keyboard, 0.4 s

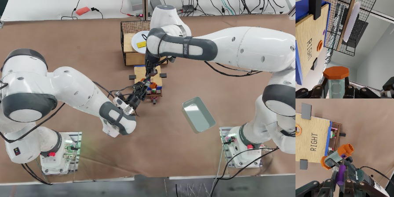R -5 784 472, -19 93 -31, 28 -25 -93, 14. L -12 873 484, 54 0 84, -29 -94 19, 27. Camera 1055, -1 91 40, 100 1 0

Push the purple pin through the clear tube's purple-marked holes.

R> d4 f12 s2 x14 L> x27
